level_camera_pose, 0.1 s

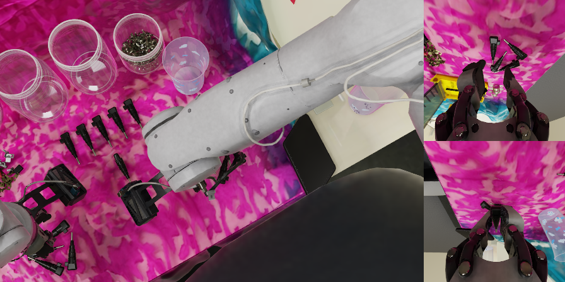R -42 947 135, 0 100 1, -53 -1 85, 13. L -305 965 21, 0 100 0, 69 0 -72, 27. Camera 1050, 0 98 20, 100 0 0
R490737284500600501447499585013 L424741255500600500569500428027

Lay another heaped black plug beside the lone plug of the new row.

R490737283500600500486500599000 L423741256499600500569501428028
